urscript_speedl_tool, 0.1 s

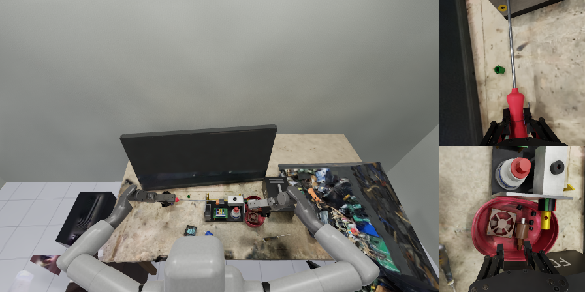R 232 1019 493, -33 92 23, -10 -27 96, 30. L -271 1069 581, 52 78 33, -2 40 -92, 20. Camera 1149, 1 72 70, 100 -1 0

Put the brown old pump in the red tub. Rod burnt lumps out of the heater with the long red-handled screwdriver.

speedl(in_tool([-0.014, -0.049, -0.010, 0.10, -0.13, -0.01]), a=5) # right
rq_move(151) # right
speedl(in_tool([-0.044, -0.003, -0.032, 0.00, 0.00, 0.00]), a=5) # left
rq_move(255) # left
